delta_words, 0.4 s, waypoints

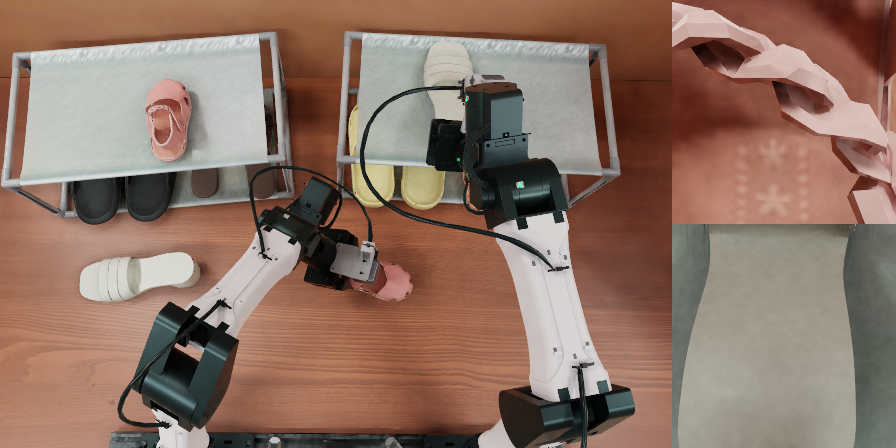R 193 682 340, 3 76 65, 100 0 -6, 72. L 30 904 170, 55 82 -16, -28 0 -96, 53. Camera 969, 0 96 28, 100 0 0

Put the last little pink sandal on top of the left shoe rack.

R right 0 tipaway 0 open 1 L left 101 up 88 away 36 tipaway 4 ccw 26 tipright 5 close 13
